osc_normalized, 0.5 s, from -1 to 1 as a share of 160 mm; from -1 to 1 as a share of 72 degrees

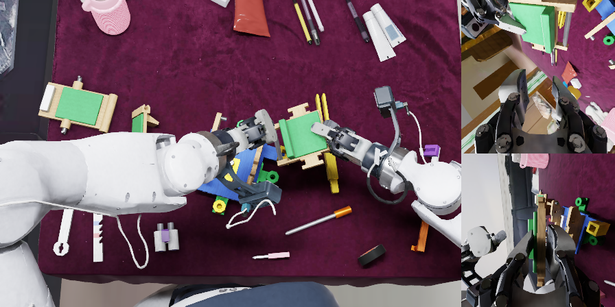R 439 -133 220, 52 79 -32, -2 -37 -93, 16. L 422 -28 281, 48 -60 -64, -11 68 -72, 32. Camera 118 21 1326, 24 0 -97, 2 -100 0

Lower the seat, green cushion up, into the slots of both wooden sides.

[0.115, -0.003, 0.106, -0.112, -0.289, -0.017, 1.00, 0.061, -0.061, -0.037, 0.073, -0.181, -0.114, 0.51]
